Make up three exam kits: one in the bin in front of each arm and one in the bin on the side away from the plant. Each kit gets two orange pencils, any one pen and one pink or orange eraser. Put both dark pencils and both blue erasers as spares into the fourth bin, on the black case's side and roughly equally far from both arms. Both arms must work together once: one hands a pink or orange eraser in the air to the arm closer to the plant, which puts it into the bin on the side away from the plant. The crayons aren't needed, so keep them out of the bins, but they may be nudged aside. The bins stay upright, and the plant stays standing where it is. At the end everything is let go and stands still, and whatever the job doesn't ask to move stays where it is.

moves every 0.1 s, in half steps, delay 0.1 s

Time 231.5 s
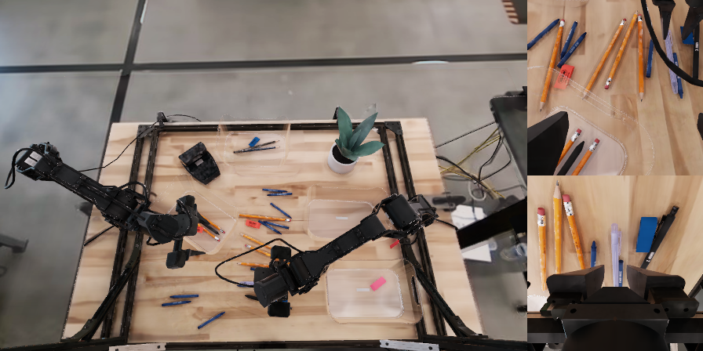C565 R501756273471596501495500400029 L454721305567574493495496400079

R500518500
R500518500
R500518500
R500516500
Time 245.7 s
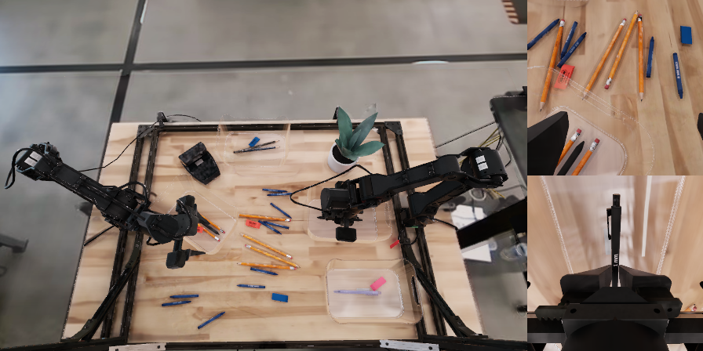C565 R556756323487599500493499400009 L454721305567574493495496400079

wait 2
R500498500500500500527
R500494500501500502527
R500496500500500500521
hold
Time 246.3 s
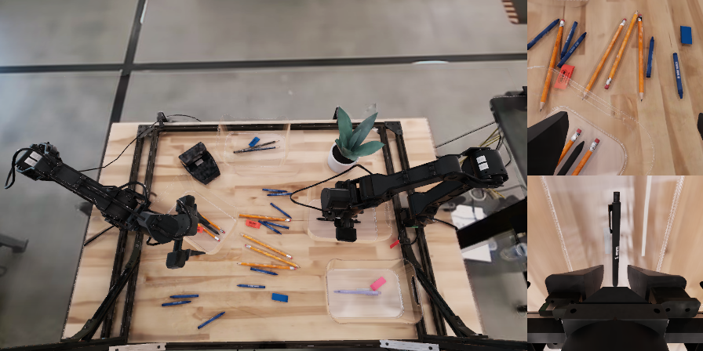C565 R556755323487599500493499400032 L454721305567574493495496400079

hold
hold
hold
R469474490504500512500
R402410468505502535500
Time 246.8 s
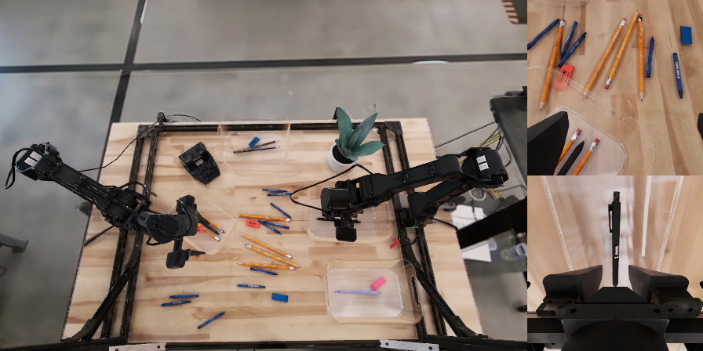C565 R555755323486599500493499400034 L454721305567574493495496400079

R357352441504504555500
R384360442501504550500
R449430469500502524500
R491486494
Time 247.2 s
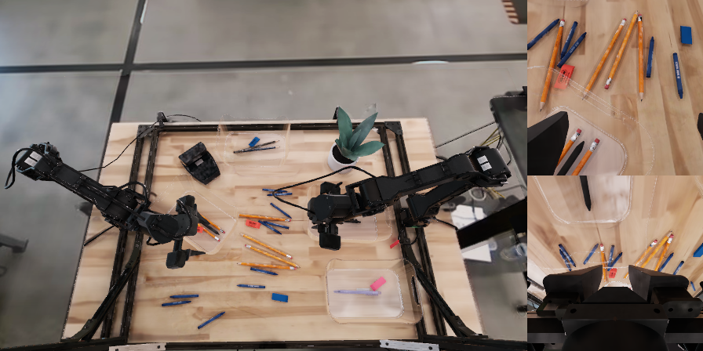C565 R533733314458591503491500400034 L454721305567574493495496400079

hold
hold
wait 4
R495500496
R480500482499502498500
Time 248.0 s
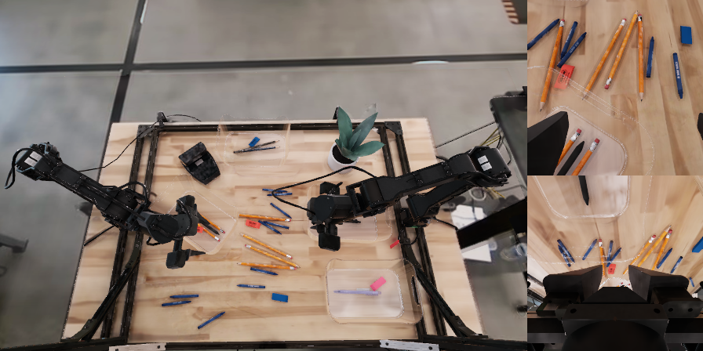C565 R532733313457590504491500400034 L454721305567574493495496400079

R460502460498504497500
R443508440498504497500
R434518419497504495500
R430528403497506495500
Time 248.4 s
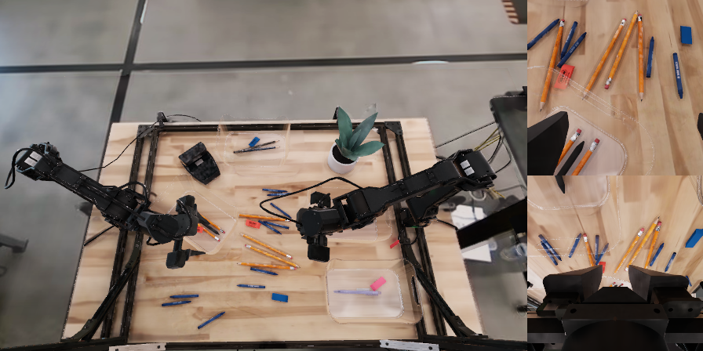C565 R524734304459591503489499401034 L454721305567574493495496400079

R432538389498506497500
R443550379499506496500
R453556379500506497500
R464558386
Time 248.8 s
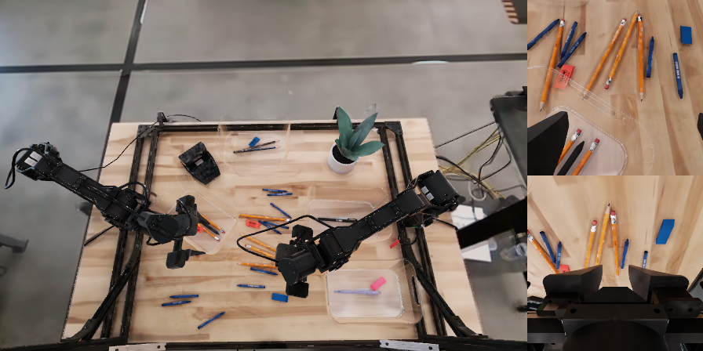C565 R511743282462593504486499401034 L454721305567574493495496400079

R477556404500504500500
R486546427
R492528454
R497512482
